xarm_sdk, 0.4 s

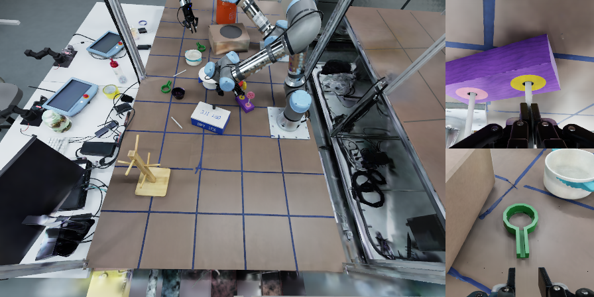R 690 -470 77, -35 62 -70, 87 49 -1, 27. L 303 193 74, -70 -14 -70, 19 -98 1, 7. Camera 467 1124 1014, -4 -47 -88, -100 -2 5
right.set_servo_cartesian([690.1, -470.2, 77.3, -179.6, -45.2, 118.8])
right.set_gripper_position(260)
left.set_servo_cartesian([303.2, 193.1, 73.6, 179.5, 45.7, 10.4])
left.set_gripper_position(67)

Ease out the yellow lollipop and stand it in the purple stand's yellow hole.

right.set_gripper_position(254)
left.set_servo_cartesian([303.1, 193.1, 68.1, 179.5, 45.6, 10.4])
left.set_gripper_position(0)
